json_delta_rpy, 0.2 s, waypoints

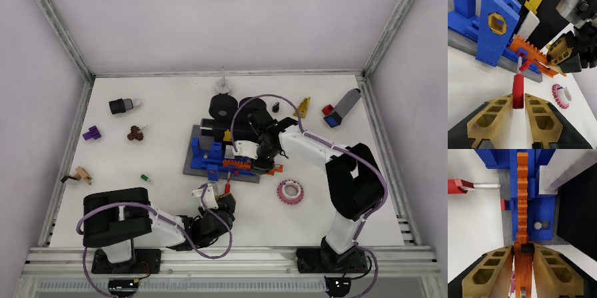R 294 -94 64, 7 24 -97, 99 -16 3, 25. L 189 5 46, 82 -38 -43, -8 -82 56, 16. Camera -159 -4 966, 49 2 -87, 0 -100 -2

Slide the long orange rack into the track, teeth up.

{"right": {"position": {"x": 2.5, "y": 11.0, "z": 1.0}, "rotation": {"roll": -0.3, "pitch": -0.4, "yaw": -0.1}, "grip": 0.00}, "left": {"position": {"x": 0.0, "y": 0.0, "z": -0.1}, "rotation": {"roll": 0.1, "pitch": 0.1, "yaw": 0.0}, "grip": 0.00}}
